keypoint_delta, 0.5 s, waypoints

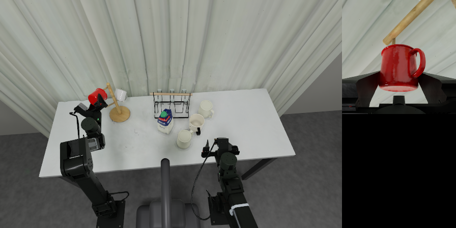R 229 869 381, -4 34 94, -100 0 -4, 83. L -378 808 592, -13 -14 98, -69 72 1, 68. Camera 1111, 1 85 53, 100 -1 0

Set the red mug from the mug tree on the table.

R500500500505500500496500500 L494490483529470500472528500
